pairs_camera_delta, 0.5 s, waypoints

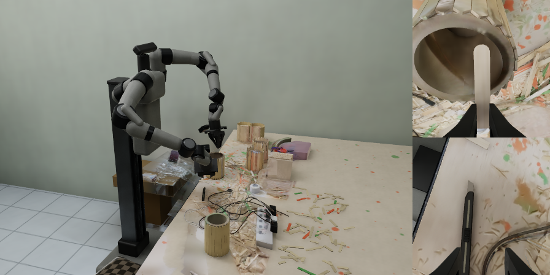R 2 173 1718, 4 59 81, 100 -6 -1, 30. L 62 43 1906, 18 97 18, 71 -25 65, 8. Camera 857, 0 -94 -34

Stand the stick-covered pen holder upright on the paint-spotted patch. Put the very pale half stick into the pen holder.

R: position x=-17 y=+43 z=-25 rotation rx=+5.6 ry=+2.3 rz=+3.4 grip=+1 | L: position x=-8 y=+39 z=-7 rotation rx=-0.1 ry=-0.3 rz=+0.2 grip=-6
